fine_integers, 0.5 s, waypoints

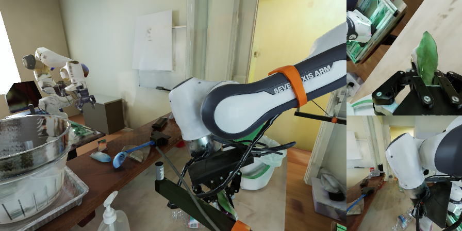R 385 226 194, -38 -11 -92, 64 69 -34, 27. Camera 259 590 580, 61 -72 -34, -76 -65 0
38488,22554,19385,-10637,-25937,3531,2656

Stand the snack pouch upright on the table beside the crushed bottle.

38745,23454,16217,-10713,-25861,3094,29
